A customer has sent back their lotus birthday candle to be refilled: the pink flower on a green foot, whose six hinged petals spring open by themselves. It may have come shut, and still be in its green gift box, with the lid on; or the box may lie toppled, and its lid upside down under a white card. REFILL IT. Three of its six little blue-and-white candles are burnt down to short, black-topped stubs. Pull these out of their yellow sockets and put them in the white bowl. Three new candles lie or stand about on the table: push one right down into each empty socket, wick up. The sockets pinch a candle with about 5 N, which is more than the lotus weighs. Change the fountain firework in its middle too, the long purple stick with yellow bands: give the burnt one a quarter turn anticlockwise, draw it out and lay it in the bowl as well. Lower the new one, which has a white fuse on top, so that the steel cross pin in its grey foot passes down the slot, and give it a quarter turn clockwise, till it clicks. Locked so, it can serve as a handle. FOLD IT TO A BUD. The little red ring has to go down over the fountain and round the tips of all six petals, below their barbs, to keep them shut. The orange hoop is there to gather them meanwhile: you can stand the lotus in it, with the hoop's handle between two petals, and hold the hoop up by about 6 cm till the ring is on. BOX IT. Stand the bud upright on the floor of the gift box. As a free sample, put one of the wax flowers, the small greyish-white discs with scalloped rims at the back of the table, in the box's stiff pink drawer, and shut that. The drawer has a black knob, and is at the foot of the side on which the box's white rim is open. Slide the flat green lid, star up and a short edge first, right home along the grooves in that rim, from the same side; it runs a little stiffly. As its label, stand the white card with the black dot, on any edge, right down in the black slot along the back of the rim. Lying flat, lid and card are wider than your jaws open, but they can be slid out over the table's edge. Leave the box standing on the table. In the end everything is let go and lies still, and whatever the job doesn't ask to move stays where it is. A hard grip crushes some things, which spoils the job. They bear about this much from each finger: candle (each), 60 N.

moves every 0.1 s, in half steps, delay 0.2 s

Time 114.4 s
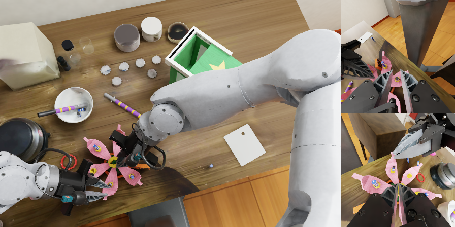C574 R470699269444571458419464547000e563600298 L465697254568573492462525411017e385598213

R504504493
hold
hold
hold
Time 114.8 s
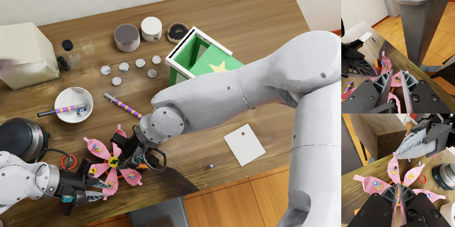C574 R471700268445571457419465547000e563601297 L465697254568573492462525411017e385599213

hold
R491518489 L501516504
R484532483 L502528509
R485536481498500501500 L500528508
R488528484 L500522506
R491520489 L501516504
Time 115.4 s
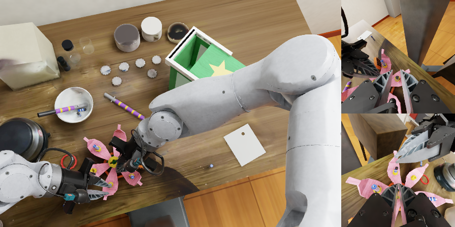C574 R469704265444571457419465547000e561604297 L466700255568573492462525411017e385600215

R490516491 L499514504
R489514495 L499514504
R489510495 L499514504
R490508497 L501510504
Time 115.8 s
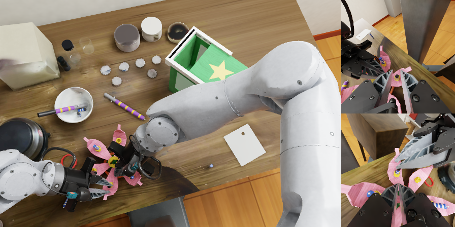C574 R468708263444570456419465548000e558608297 L466703256568573491462525411017e386601218

R490508497 L499508504
R490508497 L499508504
R492506498 L499510504
R492506498 L501508502
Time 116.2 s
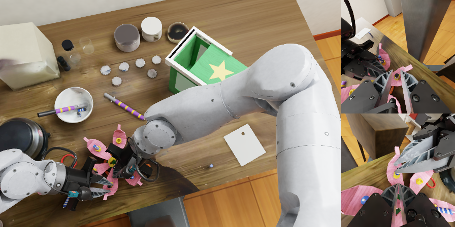C574 R466710262444570456419465548000e556609297 L466705256568573491462525411017e387603219

R494504500 L499504502500500500482
L499502502500500500482
L499500502500500500493
L499500502500500500493
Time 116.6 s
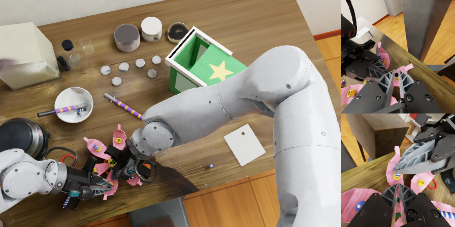C574 R465711261444570456419465548000e555610296 L466707256568573491462525411008e387603220

L498500501500500500493
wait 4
R501502502 L500498500
R501504502 L501496498
R502506501 L501492498
R504506501 L501488496
R504506501 L501484496
R505506504 L501482496
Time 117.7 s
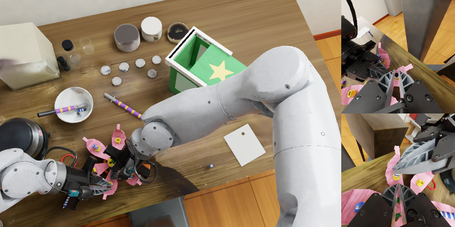C574 R465711261443570456420464547000e555611296 L466706256568573491462525411008e387603220

R504506501 L500488500
R504504501 L500490500
R504502499 L500490500
R504500499 L500488500
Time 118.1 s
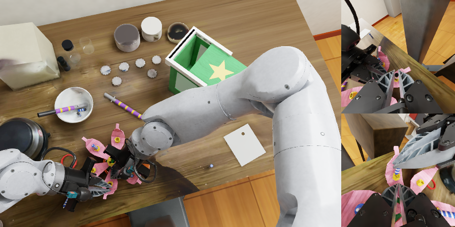C574 R464711261443570456420464547000e555611296 L466703255568573491461525411008e386602218

R504500499 L500488500
R504498499 L500488500
R504498499 L500490500
R503498497 L499494502
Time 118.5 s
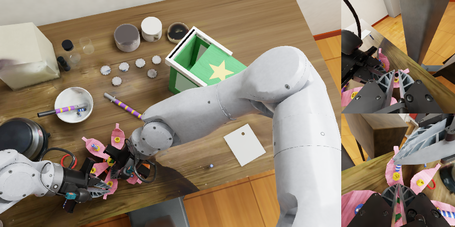C574 R464711262443570457420464547000e555611296 L466701255568573491461524411008e386601217

R503498497 L499496502
R503500497
R503500497
R503498497
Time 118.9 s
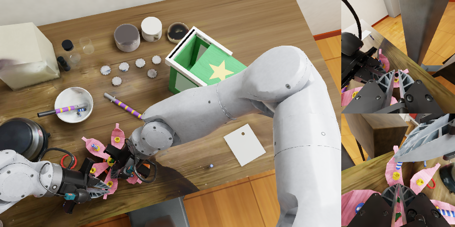C574 R465711262444570457419465548000e556610297 L465700255568573491462525411008e385600216

R503498497
R503500497
R503500497
R503500497
R503500497
R503500497
R501500496
R501498496
hold
R511484505 L501482498
R523470515 L500466492
R534452526 L486438519503496505493
R541442532 L474416547503492511493
R524464524 L471432565506492514493
R505488510 L471458565506494514493
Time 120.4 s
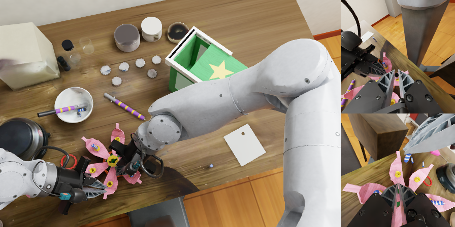C574 R470704265444570456419465547000e561605297 L464691256566575492463523410008e384597212

L470470562504494516493
L479480546503496511493
L479490546503494511493
L471494556502492515493
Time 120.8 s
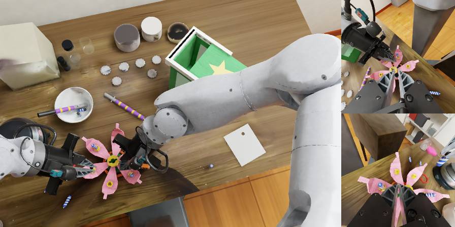C574 R472702267444570457419465548000e564602297 L458682269558581498466522409008e384592212

L469492566504492516493
L478494548503496511493
L477502545502496513493
L471508556504492516493e509506534
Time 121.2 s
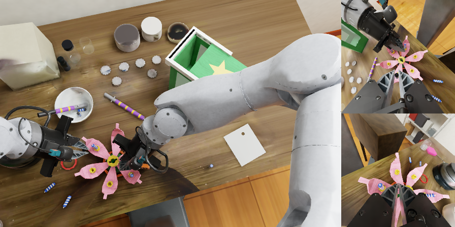C574 R472701267444570457419465548000e564602297 L452681280550586503469521407008e385591218

L469508566503492518493e512508539
L480508542501496511493
L482516543501496511493
L473526551502494513493
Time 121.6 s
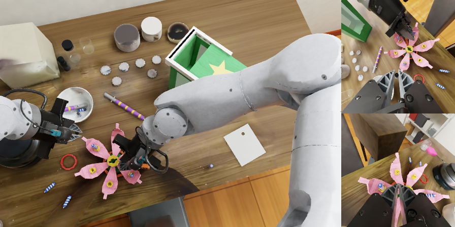C574 R472701267444570457419465548000e564602297 L447682291541591507472520406008e387591224

L471530558504494516493
L480522540501494511493
L483530537499494510493
L477540545501494513493
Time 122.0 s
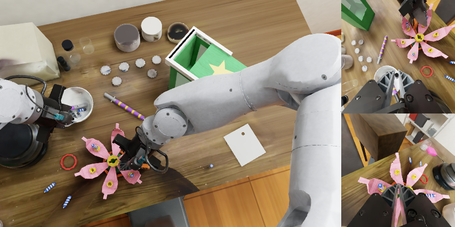C574 R472701267444570457419465548000e564602297 L441685301532594511474520405008e390592231

L474546549502494515493
L482534532501496511493
L497542512
L501550502
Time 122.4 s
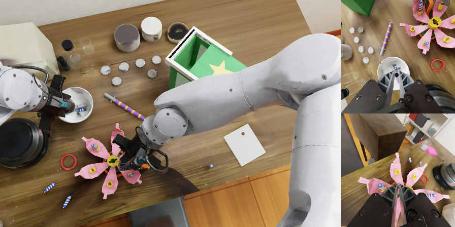C574 R472701267444570457419465548000e564602297 L437692311523596514477519404008e394594239

L502552494
L501530496
L501524496
L502526499
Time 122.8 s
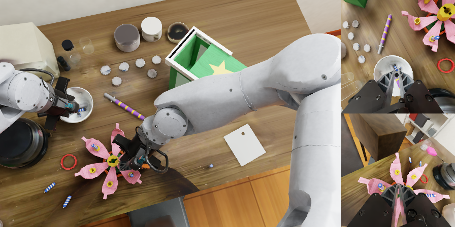C574 R472701267444570457419465548000e564602297 L437700312522597514478519404008e396598242

L503528497
L503524497
L501520496
L501516496
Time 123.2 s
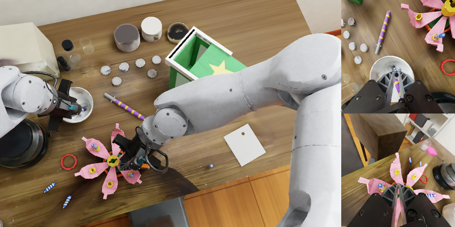C574 R472701267444570457419465548000e564602297 L437704312522597514478519404008e397600243

L501516496
L501516498
L501516496
L501512496
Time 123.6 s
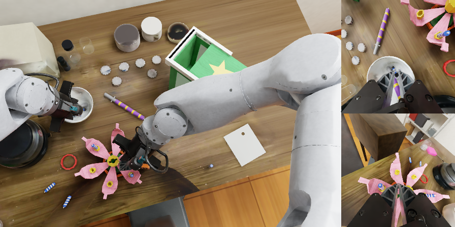C574 R472701267444570457419465548000e564602297 L437707312522597514478519404008e398601244

L501508496
L501506498
L501506498
L501504498
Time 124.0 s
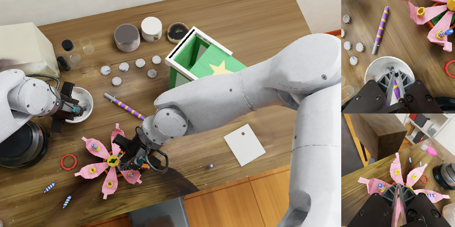C574 R472701267444570457419465548000e564602297 L437708312522597514478519404008e398602244

L501504496
L501504496
L501504496
L501504498
L501504498
hold
L501502498
L501502498
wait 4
R530498503497510497514 L499502498500500500514
R559498504493518494507 L499502498500500500510
R575500507490522493500 L500500500500500500506
R548498507493514496500
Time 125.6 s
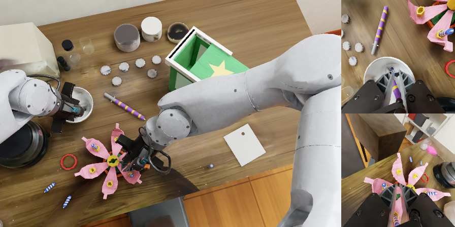C574 R476701266443571458421467551006e567601296 L437708312522597513477518404014e398602244

R548498507495514496500 L498484499
R560496507493518496505 L496468499
R574498509491522495505 L496458501
R548498507495516496500 L497470503
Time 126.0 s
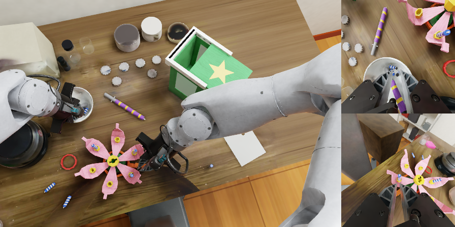C574 R487701267441570460426473561006e579599292 L437707311522597513477518404017e398601244

R548498506493516496500 L497470503
R561496505491518495500 L496464501
R574498509491522493500 L497456503
R548498507495514496500 L497470503
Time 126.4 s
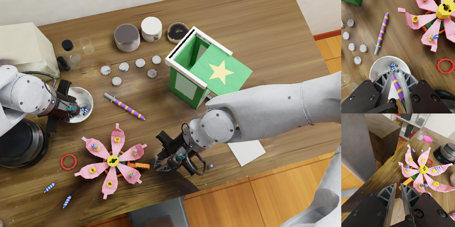C574 R499701268439570463433479571009e589597287 L437701311522597513477518404017e396598242

R546498507494514498508 L509466484500492494490
R559498506493518496508 L518456459497484489490
R573498508491522493505 L522448452496482486500
R548496507495516496500 L513464468498488491500
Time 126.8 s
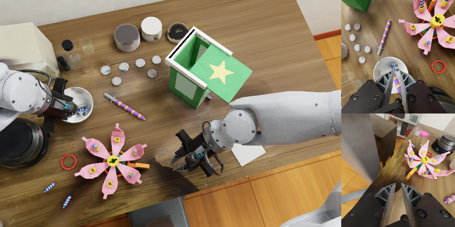C574 R511700269438571466441485579014e599595279 L438694308524596513481517403009e394595238

R548498507495516496505 L513472468499488489495
R561498505491520495500 L521470454498482487495
R573498508491524495500 L523466448498480487500
R549498510495516496500 L516476467499488489500
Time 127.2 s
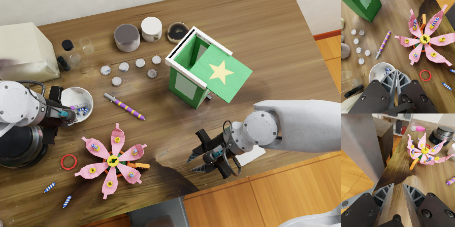C574 R522700269437571470450492586020e607594269 L441687299530594513493516401000e389593229

R541518510497514497500 L514484465499486489500
R548538507495514496500 L523488448496480484500
R554544501493514496500 L525490443494482484500
R531526501497508497500 L523498442496480486500
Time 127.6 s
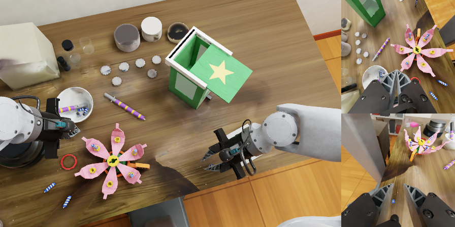C574 R533702270435571474460497592021e613594261 L446683290537592515506514401000e386593219

R511510499 L526504439496478484500
L526508439494480484500
L523520442494480486500
L523530440494480486500
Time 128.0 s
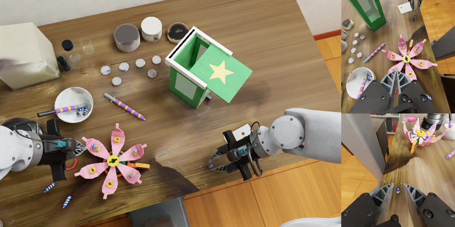C574 R538706271435572476465500594021e613595261 L451683278545587518522509403000e384594208

L523534440494482486500
L514522460495488490500
L511524476495494495500
L512530489499496498500
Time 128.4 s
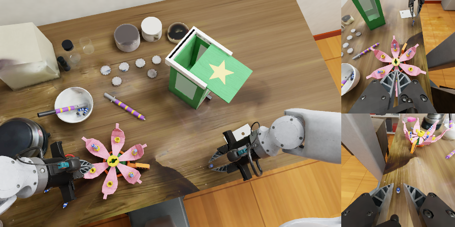C574 R538706270435572476465500594021e613595261 L456689268551584522535503406000e384596200

L512532489499496498500
L509526490
L507522491497498497500
L505516495
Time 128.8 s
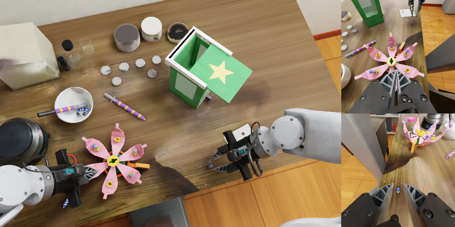C574 R538706271435572476465500594021e613595261 L458694265552583523538501407000e384597200

L503514497500498500500
L505512497e501512496
L505510495498498499500
L503510497
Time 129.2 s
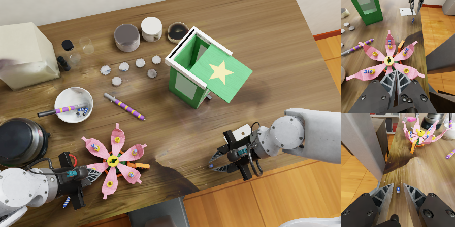C574 R538706271435572476465500594021e613595261 L459697264552582522539500408000e384599202

L502508499501498498500
L502506501
L500504500
L500502500
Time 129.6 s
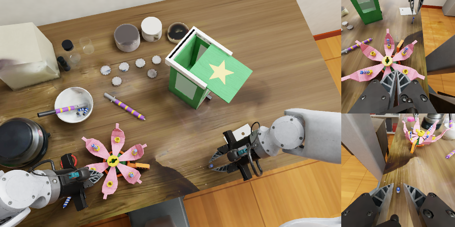C574 R538706271435572476465500594021e612595261 L460699264553582523540500408000e384600202

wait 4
R500520500 L508518509
R500536500 L513532514
R502538492 L516532511
R503528490 L510522507500498500500
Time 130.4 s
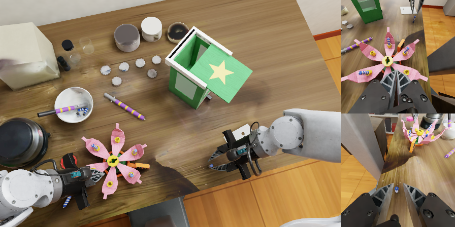C574 R538709272434572477465498594021e611595263 L460702265553582523540500408000e384602204

R502516494 L511518505
R501508496 L512516503
R500506500 L512514503
R500504500 L508512502
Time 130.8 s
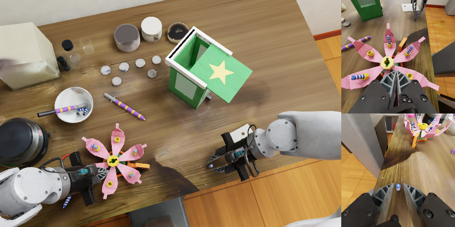C574 R538713271435572476465499594021e608597268 L463706267553582524541500409000e385605209

R498504499 L506510502
L506510502
R500502500498500499479 L504510501
R500500500498500499479 L500510500
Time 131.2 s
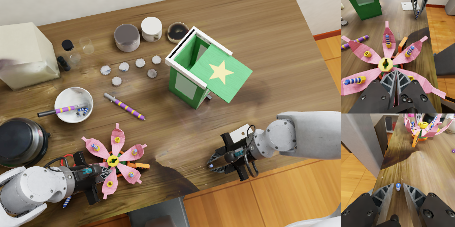C574 R538714271435572476465499594021e607598269 L464709267553582524541500409000e386606211

R501500498500500500493 L498508499
R500500500500500500493 L498504499
R500500500500500500493
hold
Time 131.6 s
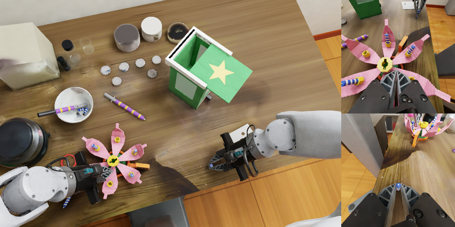C574 R538715271435572475464500593008e608597268 L465710267553581524541500409000e386607212

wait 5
R493470502498504499493 L498504499
R486442504 L498504499
R478426512501506502493 L496504499
R463434521499512502493 L496504499
R451442525498518501493 L496504499
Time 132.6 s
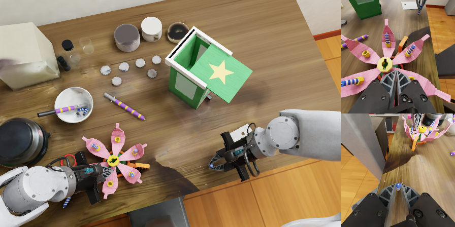C574 R537708270436572475466502594008e611595264 L465710267553581524541500409000e386607212

R446446522498516501493 L497504497
R442454521496516501493 L496504499
R438460522496518499493 L496504499
R436464521496518499493 L496504499
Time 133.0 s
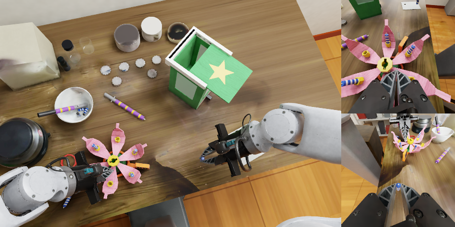C574 R528697274434572481477505597008e614593258 L465710267553581524541500409000e386607212

R460476509498508501493 L496504499
R459484511498508499493 L496504499
R443482519494518498493 L497504497
R431476516494516500493 L496504499
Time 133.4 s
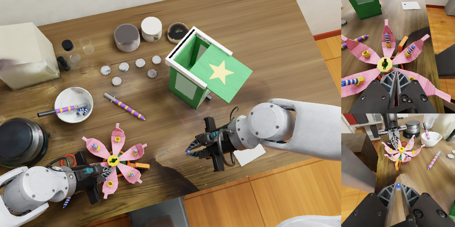C574 R517691279432572487489508599008e612593261 L465710267553581524541500409000e386607212

R459488505496508499493 L496504499
R459492507496508499493 L496504499
R443490517494518498493 L496504499
R430486518494518498493 L497504497
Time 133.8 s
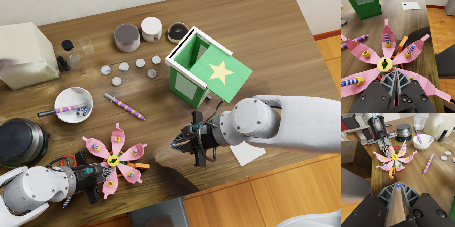C574 R507688283432573492501511599008e608592268 L465710267553581524541500409000e386607212

R458492502496506499493 L496504499
R455498504496506499493 L496504499
R441500516492518498493 L497504497
R430500518494518498493 L496504499
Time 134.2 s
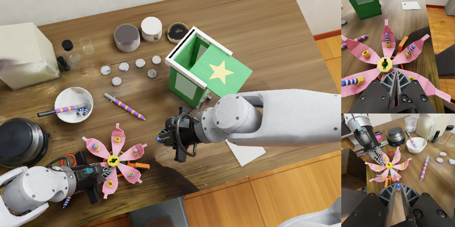C574 R496686286432573498512515598008e602593276 L465710267553581524541500409000e386607212

R457502504496508499493 L496504499
R457508504496508499493 L497504497
R444514519494518498493 L497504497
R430514518494518498493 L496504499
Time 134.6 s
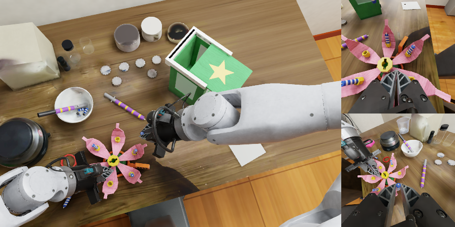C574 R486686290433574503524518595008e594595283 L465710267553581524541500409000e386607212

R457510504496508499493 L496504499
R457514504496508499493 L497504497
R450522515494516498493 L497504497
R445520511494512500493 L496504499
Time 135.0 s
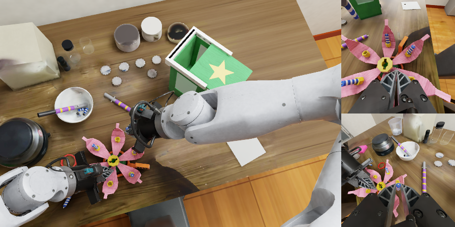C574 R476689294434575508535521591008e584600289 L465710267553581524541500409000e386607212

R457518506496510499493 L496504499
R477522500 L496504499
R491524489 L497504497
R498526491 L497504497
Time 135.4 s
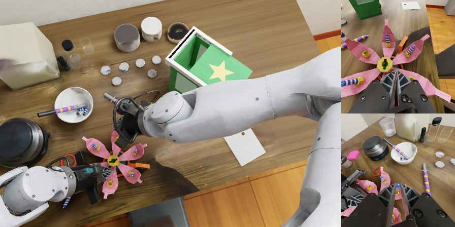C574 R467693297436576512544523587008e576604293 L465710267553581524541500409000e386607212

R500522494 L496504499
R502518494 L496504499
R502514494 L496504499
R500512494 L496504499
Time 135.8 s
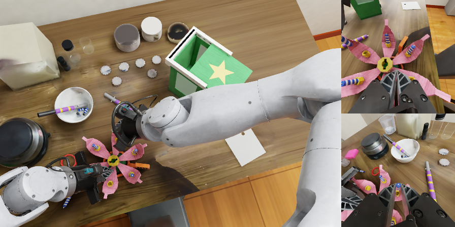C574 R466697296436576512544523587008e574607293 L465710267553581524541500409000e386607212

R500510494 L496504499
R499512496 L497504497
R501512496 L496504499
R501506496 L496504499
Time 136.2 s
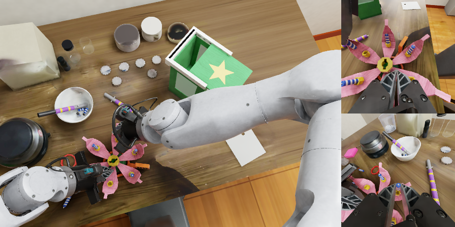C574 R466699295436576512544524587008e573608293 L465710267553581524541500409000e386607212

R501502496 L497504497
L496504499
L496504499
L497504497
L497504497
L496504499
L496504499
L496504499
L496504499
R501508496 L496504499
R503518490 L496504499
R505522491 L497504497
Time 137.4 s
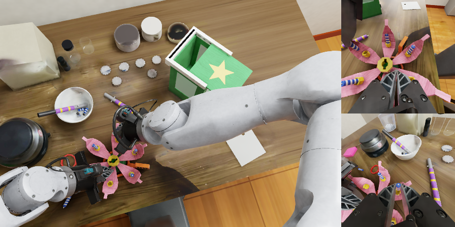C574 R466701294436576512544524587008e573609293 L465710267553581524541500409000e386607212

R504520493 L496504499
R501512498 L496504499
R501510498 L496504499
R502510499 L497504497
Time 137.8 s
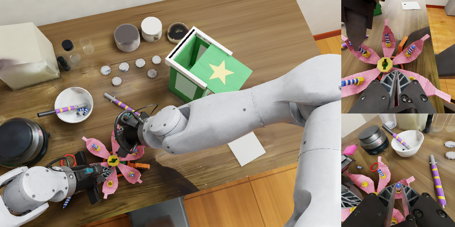C574 R467704292436576512544524587008e572611293 L465710267553581524541500409000e386607212

R502512499 L497504497
R503512497 L496504499
R503512497 L496504499
R505516495 L497504497
